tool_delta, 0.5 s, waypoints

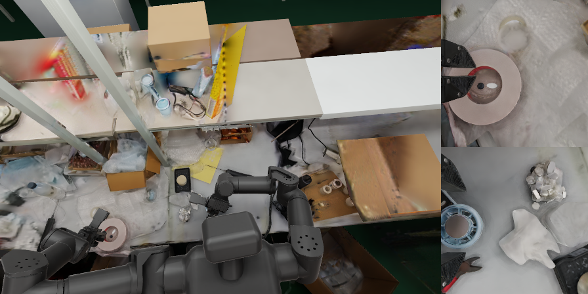R -71 1238 204, -18 98 5, 28 0 96, 81. L -599 1150 73, -20 96 19, 89 26 -38, 13. Camera 1289, -2 91 42, 100 2 0

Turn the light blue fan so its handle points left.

R500500501499500499475 L500499499501499500501
